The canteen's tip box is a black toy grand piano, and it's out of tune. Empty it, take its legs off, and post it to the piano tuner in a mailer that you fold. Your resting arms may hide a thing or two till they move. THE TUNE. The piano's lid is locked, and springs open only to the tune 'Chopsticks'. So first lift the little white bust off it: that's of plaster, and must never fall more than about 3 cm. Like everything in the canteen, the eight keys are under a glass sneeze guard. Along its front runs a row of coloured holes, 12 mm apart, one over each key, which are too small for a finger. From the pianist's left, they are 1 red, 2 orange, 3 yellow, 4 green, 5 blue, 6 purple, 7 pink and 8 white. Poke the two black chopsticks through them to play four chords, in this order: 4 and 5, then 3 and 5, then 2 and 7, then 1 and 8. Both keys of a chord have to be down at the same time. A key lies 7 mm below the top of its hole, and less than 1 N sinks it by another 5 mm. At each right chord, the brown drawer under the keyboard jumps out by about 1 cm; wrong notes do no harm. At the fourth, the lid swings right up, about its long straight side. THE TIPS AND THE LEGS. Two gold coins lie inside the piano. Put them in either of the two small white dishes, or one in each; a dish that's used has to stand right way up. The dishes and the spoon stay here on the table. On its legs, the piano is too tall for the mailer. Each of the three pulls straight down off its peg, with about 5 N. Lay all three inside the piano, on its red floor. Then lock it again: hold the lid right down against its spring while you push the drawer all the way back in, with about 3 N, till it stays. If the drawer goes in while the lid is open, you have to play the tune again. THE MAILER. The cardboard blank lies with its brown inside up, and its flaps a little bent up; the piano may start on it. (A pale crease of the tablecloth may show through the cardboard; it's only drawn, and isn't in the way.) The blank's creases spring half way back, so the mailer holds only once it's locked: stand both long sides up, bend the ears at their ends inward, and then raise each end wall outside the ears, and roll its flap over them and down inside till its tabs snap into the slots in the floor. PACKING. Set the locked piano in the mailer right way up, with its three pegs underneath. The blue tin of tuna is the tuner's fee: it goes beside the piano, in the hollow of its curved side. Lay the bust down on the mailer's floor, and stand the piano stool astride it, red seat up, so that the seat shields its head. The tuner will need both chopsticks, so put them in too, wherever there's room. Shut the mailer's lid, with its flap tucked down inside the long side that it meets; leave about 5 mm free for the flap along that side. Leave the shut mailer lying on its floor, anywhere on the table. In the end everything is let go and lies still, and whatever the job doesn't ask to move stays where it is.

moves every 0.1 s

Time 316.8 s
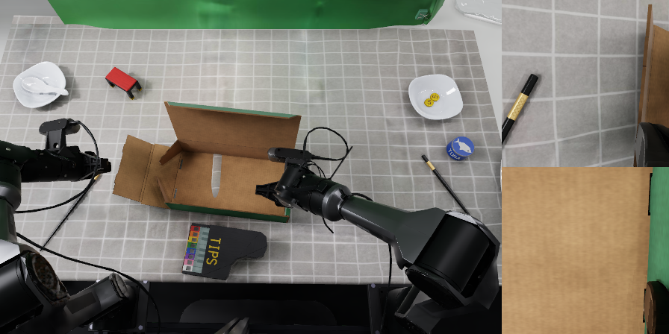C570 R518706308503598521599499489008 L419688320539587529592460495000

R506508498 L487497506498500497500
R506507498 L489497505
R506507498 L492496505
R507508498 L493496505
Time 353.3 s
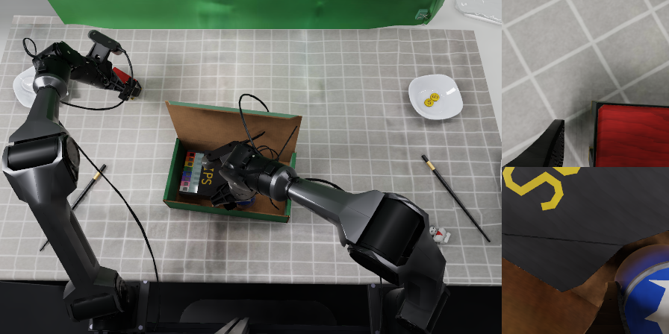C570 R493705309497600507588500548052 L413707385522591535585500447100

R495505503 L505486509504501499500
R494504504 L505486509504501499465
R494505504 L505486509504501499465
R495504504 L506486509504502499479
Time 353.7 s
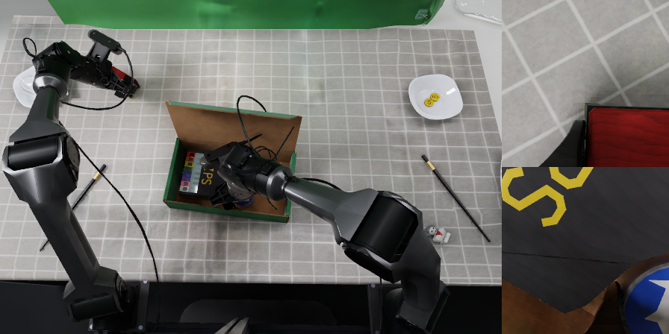C570 R492707309497600507588500548052 L413707386522591535585500447076

R497502503 L505486508504502499489
R498501502 L506486508504502499489
R498501502 L506486508504501499489
R498501502 L505486508504501499490
R498501502 L506486508504501499490
R498501502 L506486507504502499490
R498500501 L505486508504502499490
L506486508504502499490
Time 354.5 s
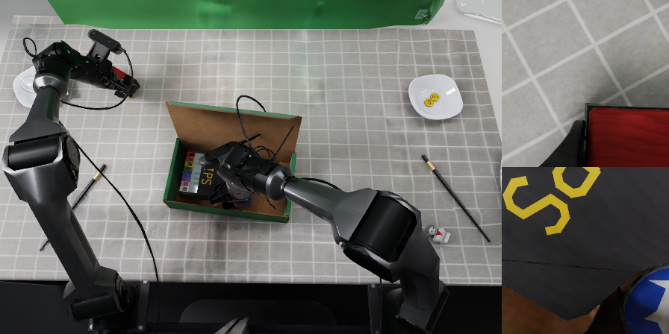C570 R491707310496600507588500548052 L413707386522591535585500447076

L506486508504501499490
L506486508504501499490
L506486508504501499490
L505486508504502499490
L506486508504502499490
L505488506503501499490
L504489505503501499490
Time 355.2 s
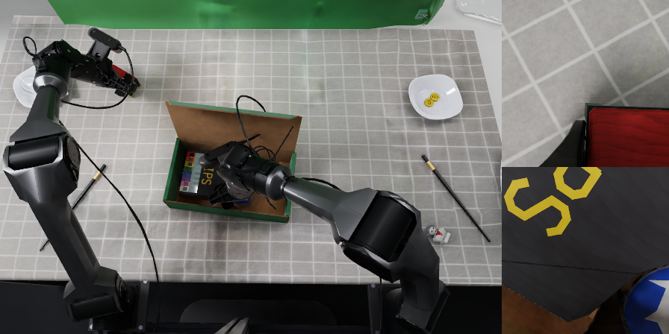C570 R491707310496600507588500548052 L413706386522591536585501447076

L504489505503501499490
L504490505503501499490
L504490505
L504490505
L504490505
L504490505
L503490504
L502491503
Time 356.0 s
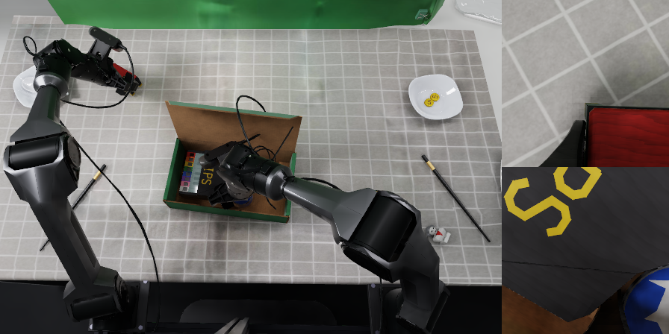C570 R491707310496600507588500548052 L414706387523590537584500446076

L500493502
L500494502
L500495502
L500495501
L500495501
L500495501
L500495501
L500495501
L500495501
L500496501
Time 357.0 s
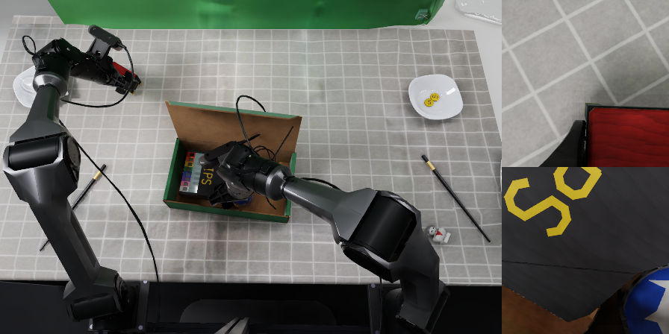C570 R491707310496600507588500548052 L414704388523590538584501446076

L500497501
hold
hold
hold
hold
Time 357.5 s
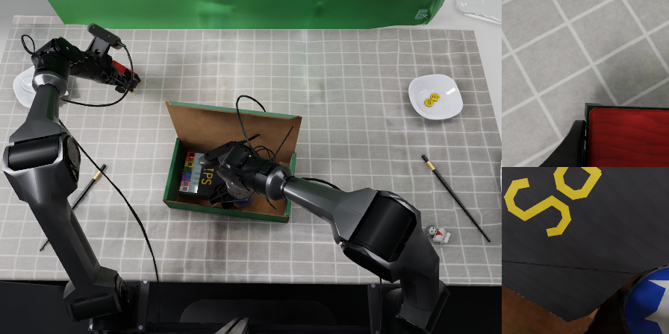C570 R491707310496600507588500548052 L414704388523589539584502446076

R500500500500500500514 L503489491499503500490
R500500500500500500508 L506476483500505501490
L508473480500506501490
R500491500 L510476472499508501490
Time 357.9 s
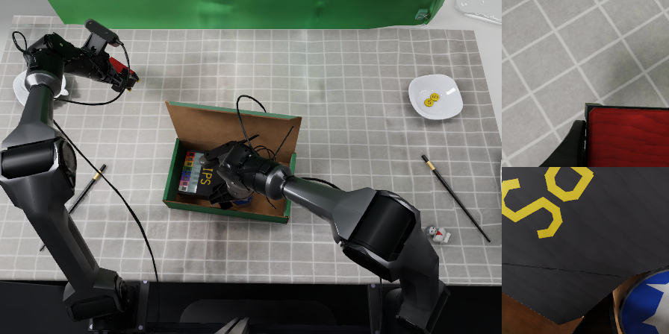C570 R491708310496600507588500548060 L416695384524589539582503442076

R501481499501500501500 L512482466498509502490
R501476499 L513487464497510502490
R502470498 L514489462497510501490
R503467498 L514491460497511501490
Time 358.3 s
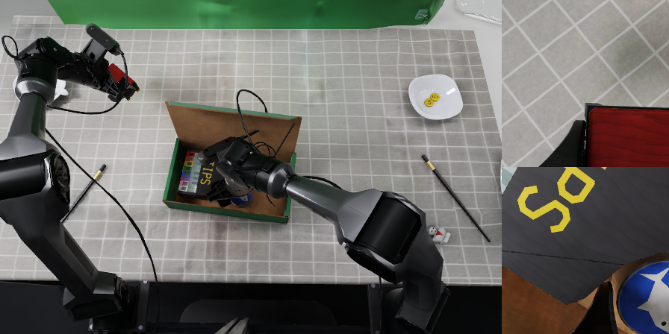C570 R491702311495599508588501548060 L420689373526590535575504434076

R503468497 L514493461497510501490
R513472495500495500500 L514495459497510501490
R523476493499489500500 L514496458497510501490
R527479493498486500500 L514497459497510500490
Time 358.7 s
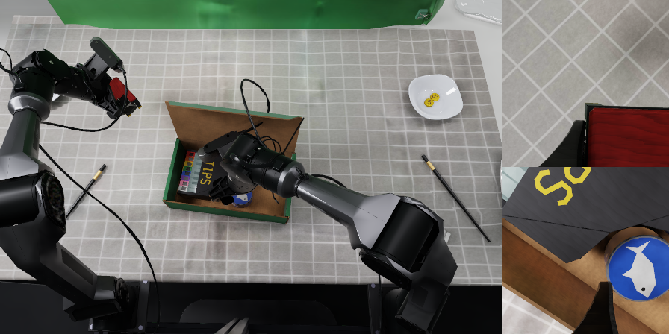C570 R493694310493599509585502553060 L423685361529591531567504426076

R536485495497484499500 L514499458497510500490
R542489496497484498500 L515500457497510500490
R543491496497484498500 L514501458497510500490
R544492497497485498500 L514502458497510500490
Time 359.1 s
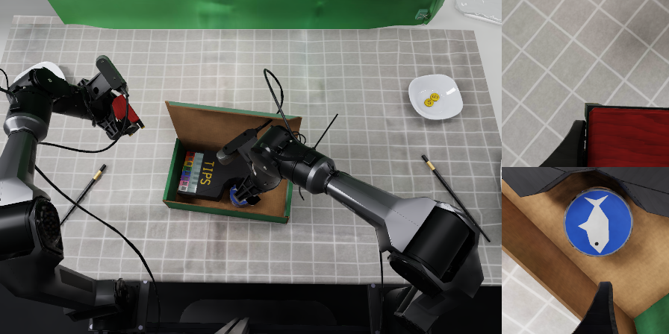C570 R503691310492600505576503565060 L427683349531591527560504420076

R546494497497485498500 L513503458497510500490
R548495497497485498500 L513504457497509500490
R549496497498486498500 L513506457497509499490
R549497496498487499500 L514507456497509499490
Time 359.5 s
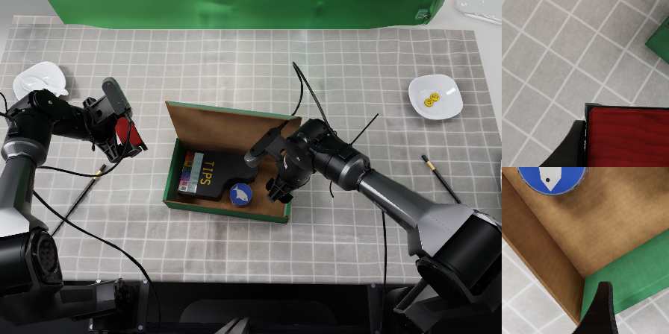C570 R517690310492600502565504576060 L431682337533591524551504414076

R548498496498487499500 L513507457497509499490
R547499495498488499500 L509506470497506499490
R547500495498489500500 L505505484497504499490
R547500494498490500500 L503505493498502499490
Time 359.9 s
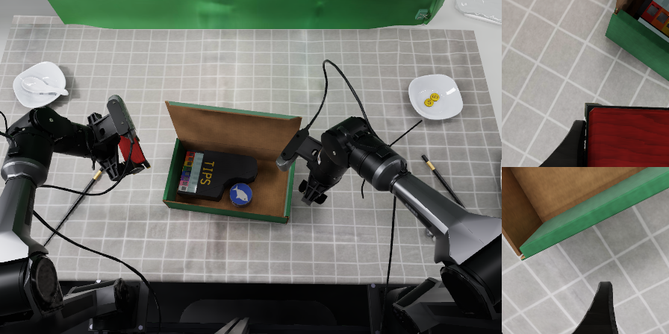C570 R532690310493600499556505583060 L434682327535591520544503410076

R547501493498491500500 L502505495
R546502492499492500500 L501505495
R545502491499492500500 L501505495
R545503490499493500500 L501505496
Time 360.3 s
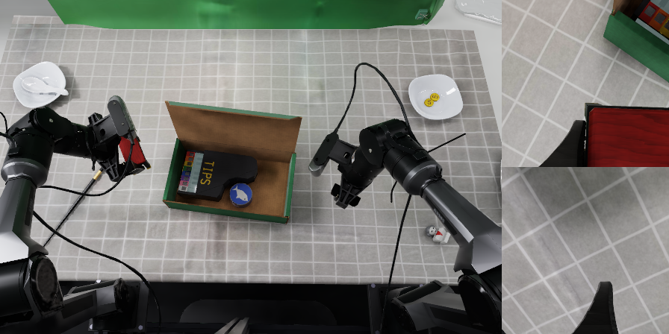C570 R549691309493600497548506587060 L434682327536591520543503410076

R545503488499494500500 L501505496
R544503488500495501500 L501505496
R543504486500496501500 L501505496
R542504485500496500500 L501505496
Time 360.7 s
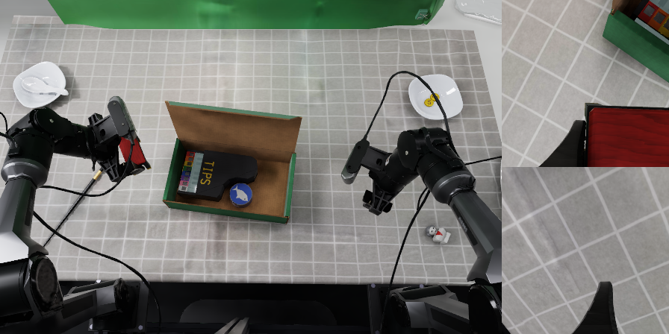C570 R562692306492600496545507589060 L434682327536591520543503410076

R542504484501497500500 L500504497
R541504482 L500503498
R541505481501498499500 L500502499
R540505480 L500502499
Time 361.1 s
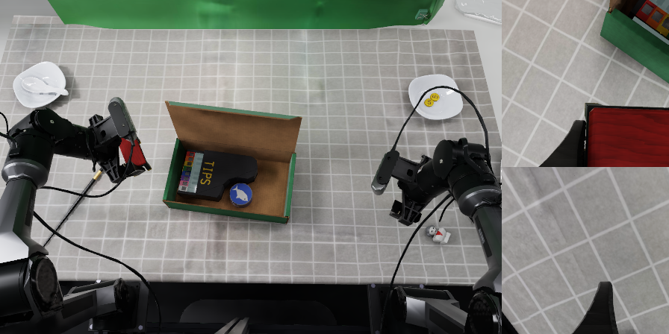C570 R576693302492600497544506589060 L434683326536591519544502410076

R540506478501499498500 L500502499
R539506476501500497500 L500502499
R536506476501501497500 L500502499
R525504482
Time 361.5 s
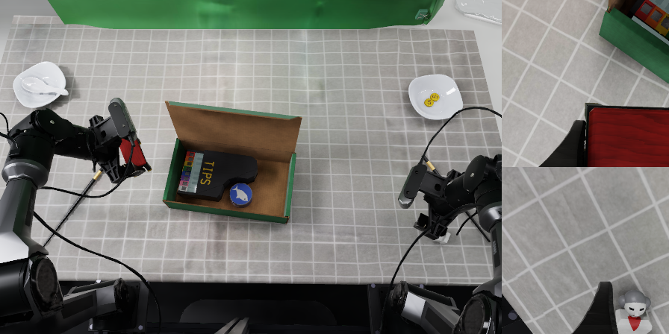C570 R589695295494600499547504588060 L434683326536591519544502410076

R520504483500500498500
R517504484500500498500
R517505484500501498500
R514504485
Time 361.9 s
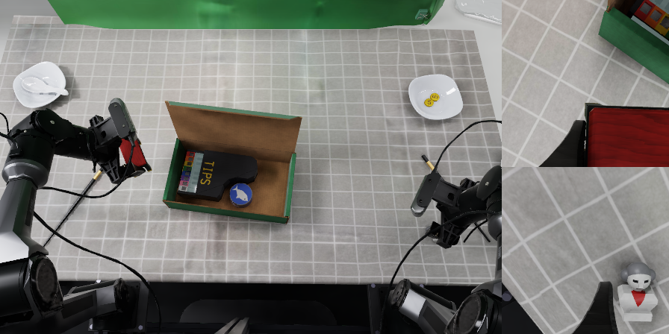C570 R595697292495600500549502587060 L434683326536591519543501410076

R511504487499500498500
R509503488
R507503489499500499500
R507503489
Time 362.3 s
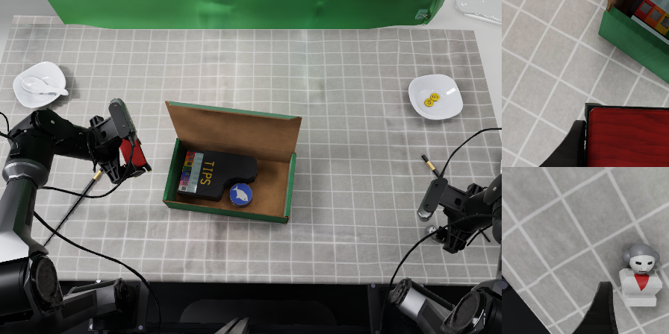C570 R599697290496600501550501587060 L434683326536591519543501410076

R506503489499500499500
R506502490
R503502491
R501501493
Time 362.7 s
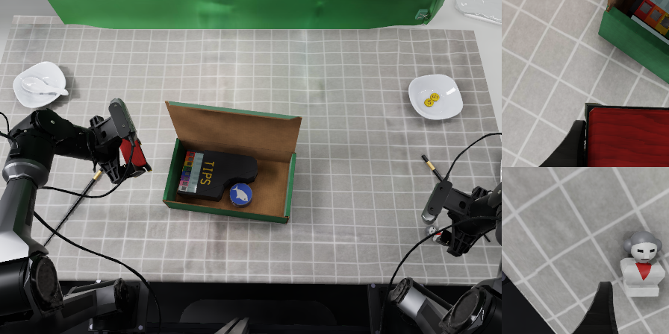C570 R600698288497600501550501586060 L434683326536591519543501410076

R499501494
R499501494
R499501494
R499501494
R499501494
R499501494
R499500495
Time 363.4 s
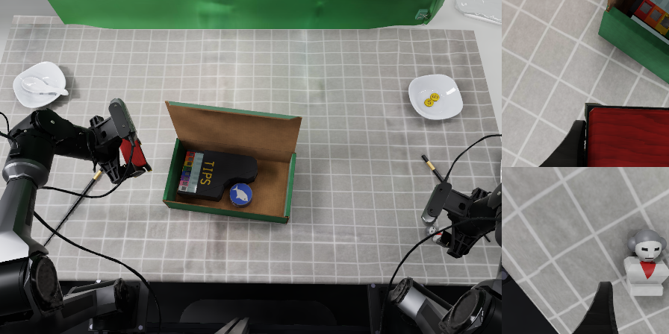C570 R600698288497600500550501587060 L434683326536591519543501410076

R500500497
hold
hold
hold
R501511499500501500500
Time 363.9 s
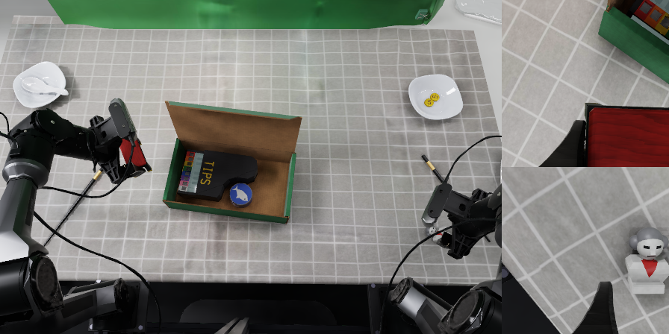C570 R601698287497600500550501587060 L434683326536591519543501410076

R502520499500502500500
R503523500
R502522501
R501519501
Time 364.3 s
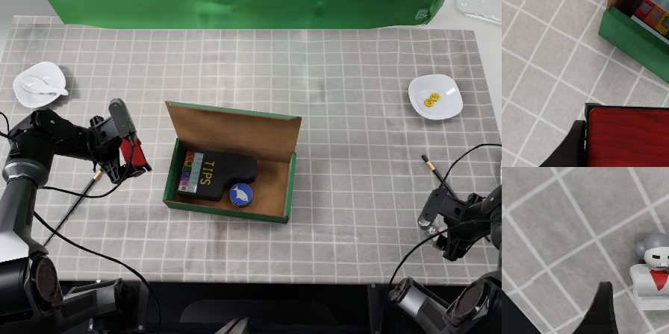C570 R601704287498600501551500586060 L434683326536591519543501410076

R500517501
R499514500
R499511500
R499510500
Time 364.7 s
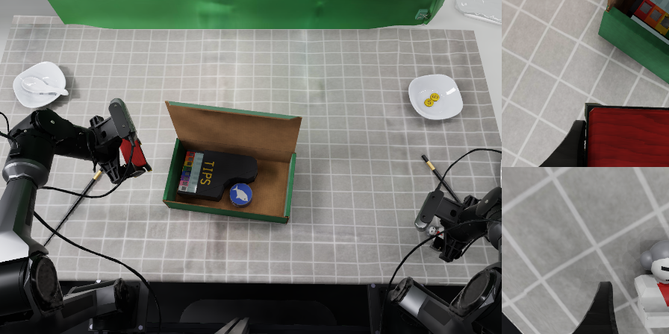C570 R602708287498600501551500586060 L434683326536591519543501410076

R499511500
R498512500
R498510500
R498507500
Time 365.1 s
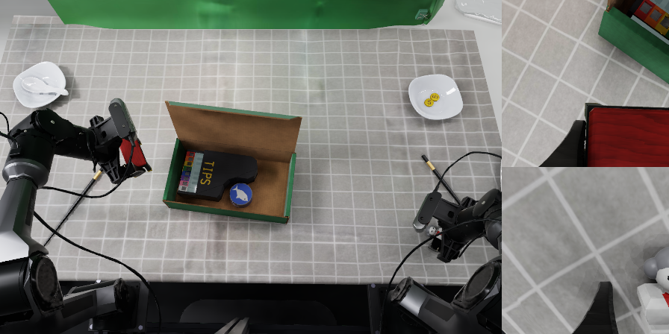C570 R602711287498600501551500586060 L434683326536591519543501410076

R498504500
R498503499499501501460
R498503499499501501460
R498503499499501501475
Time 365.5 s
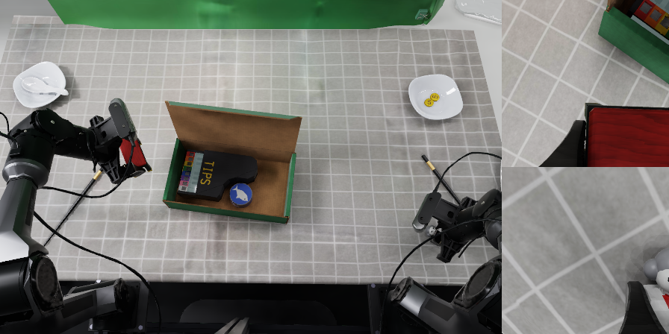C570 R602711287498600501551500586029 L434683326536591519543501410076

R497503500499501501491
R497503500499501501492
R498503499499501501492
R498503499
R498503499
R497503500
R497503500
R498503500
R498503499
R498503499
R498503499
R497503500
R497503500
R498503499
R498503499
R498503499
R485487509499499502490
R473471519499497503490
R465468525499496503490
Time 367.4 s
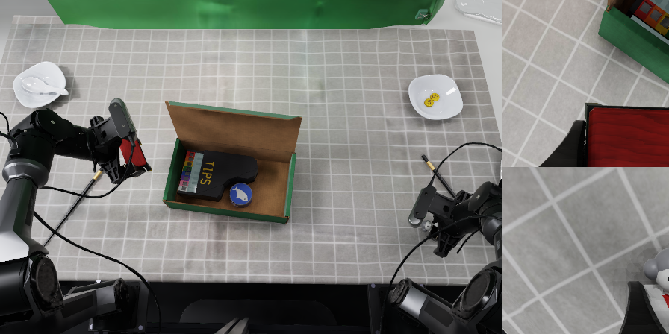C570 R597707291498600500547501588029 L434683326536591519543501410076

R463473524499497503490
R463479523498498503490
R474486516499499503490
R472487515499499503490
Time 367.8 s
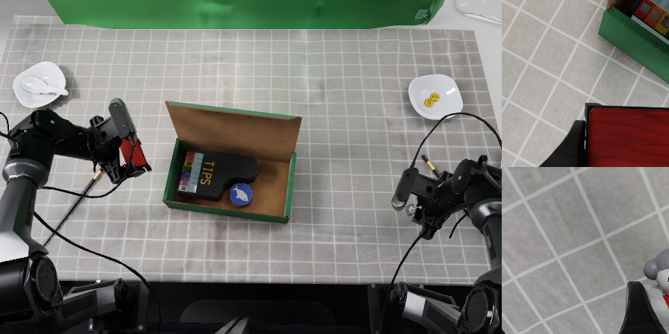C570 R588700297496600499543502590029 L434683326536591519543501410076

R467488516498498503490
R461487519498497502490
R471491513
R469492511498499502490
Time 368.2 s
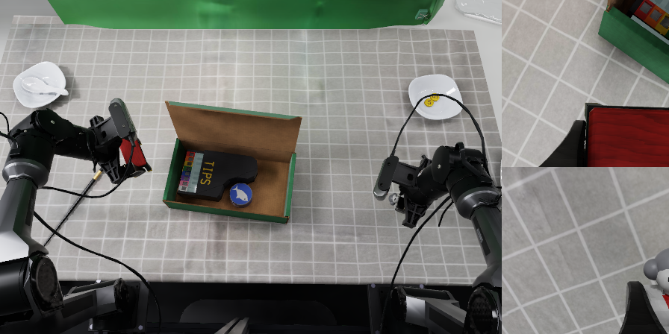C570 R578697303495600499538503592029 L434683326536591519543501410076

R465492511498498502490
R458490513498497502490
R469493510
R468494508498499501490
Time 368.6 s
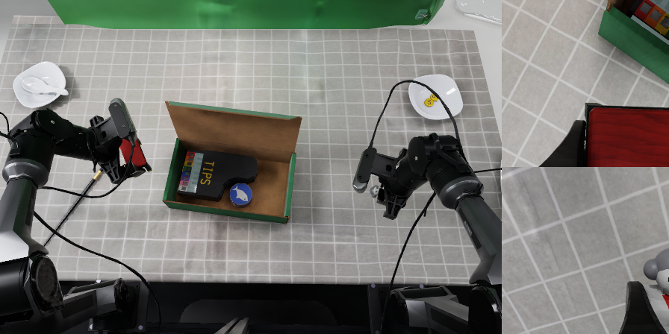C570 R568694306495600499534503594029 L434683326536591519543501410076

R464494507498498501490
R457492508498497501490
R469494506
R468495504499499501490
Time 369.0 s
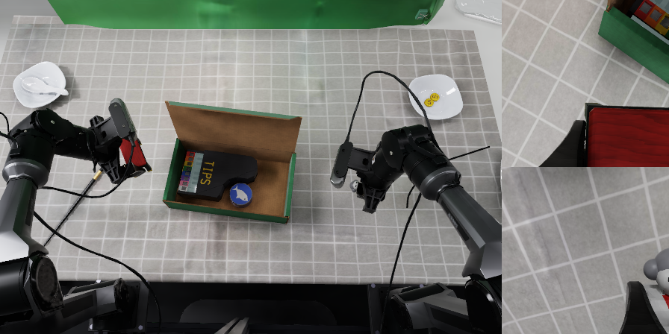C570 R557692309494600498529503596029 L434683326536591519543501410076

R463495504499498501490
R456494504499497501490
R467495503
R467496501499498500490
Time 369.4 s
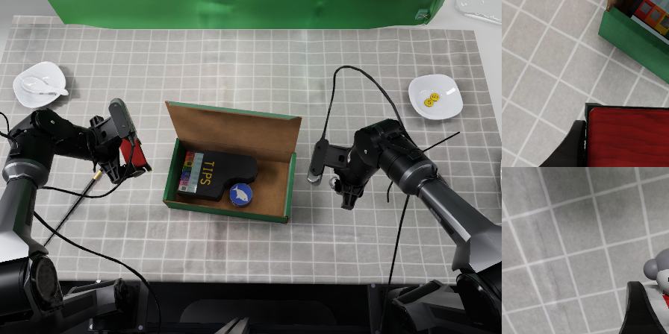C570 R545691311494600499525503597029 L434683326536591519543501410076

R463496500500498500490
R456495500500497500490
R468496500
R469497498500498500490
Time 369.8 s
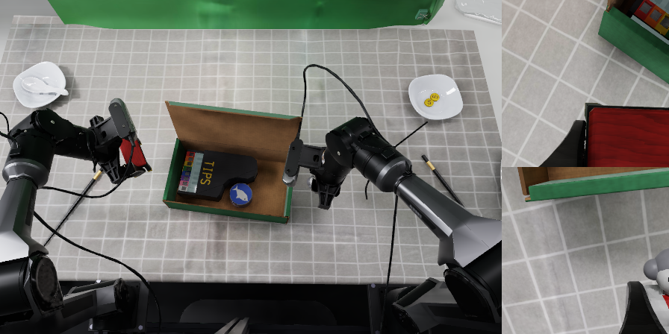C570 R534689311493600499521502598029 L434683326536591519543501410076

R465498497501497500490
R460498497501497500490
R468498498501498500490
R473500499501498499490
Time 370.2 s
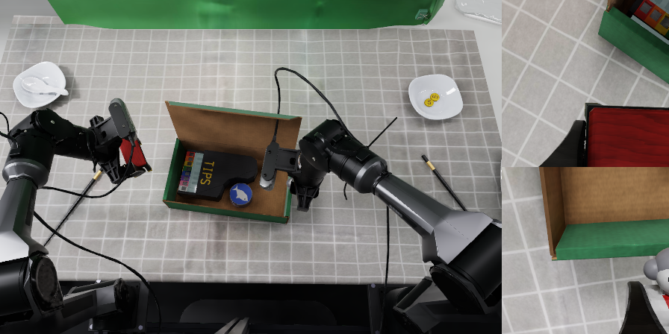C570 R523689310493600501517501599029 L434683326536591519543501410076

R476502499
R478502499501499499490
R481502499
R484501500501499500490
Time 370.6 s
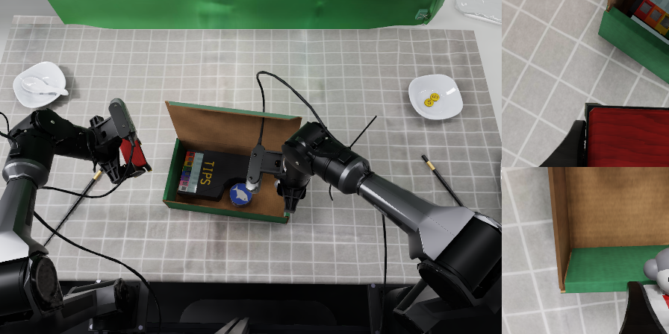C570 R517690310493600502514499599029 L434683326536591519543501410076

R486501500
R487501500501499500490
R487501500
R487501500
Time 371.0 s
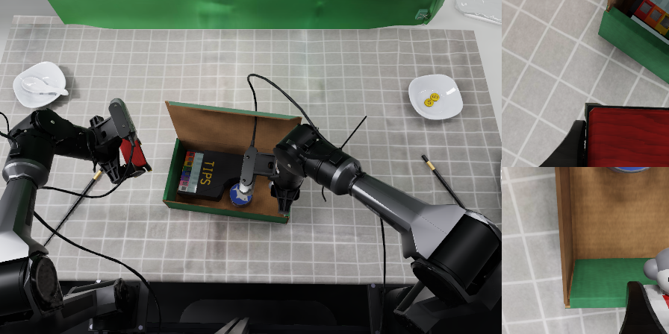C570 R514690309494600502513498599029 L434683326536591519543501410076

R487501501501500500490
R491500501
R493500501
R495500501
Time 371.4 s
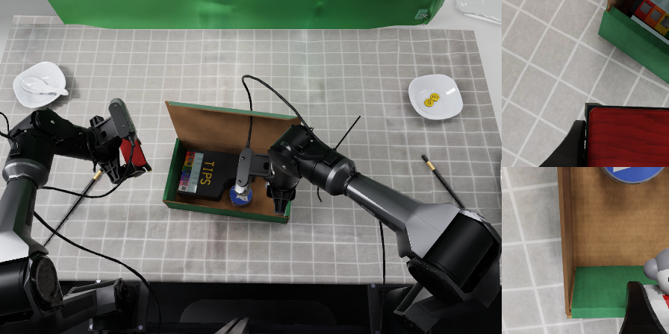C570 R512690309494600503512498599029 L434683326536591519543501410076

R495500501
R495500501
R495500501
R495500501
R497500500
hold
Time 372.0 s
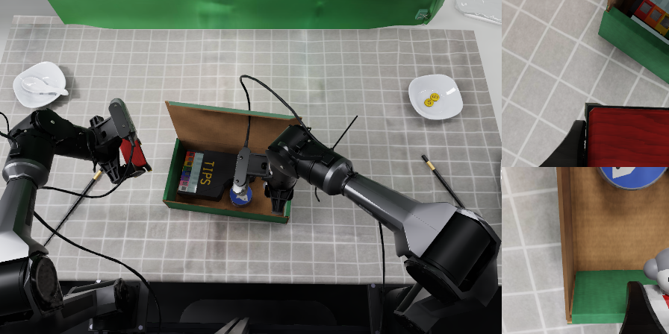C570 R511690310494600503513498599029 L434683326536591519543501410076

hold
hold
R498509501498499498490
R497517502497499496490
R498525502497499497490
